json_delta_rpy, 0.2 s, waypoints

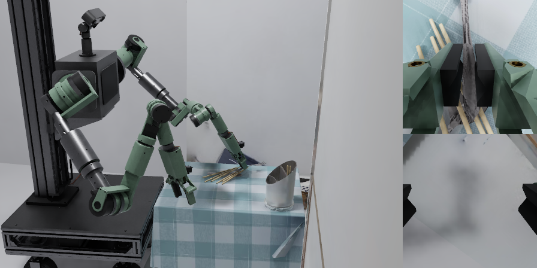R 408 -449 176, 27 1 -96, 61 -78 16, 75. L 592 145 51, 43 25 -86, 50 -86 0, 10. Camera 599 -1777 901, -10 93 -34, 99 10 0

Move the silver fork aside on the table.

{"right": {"rotation": {"roll": 0.0, "pitch": -0.1, "yaw": 0.0}}, "left": {"position": {"x": 4.7, "y": -44.1, "z": 0.0}, "rotation": {"roll": 0.2, "pitch": -0.1, "yaw": -0.1}, "grip": 0.00}}
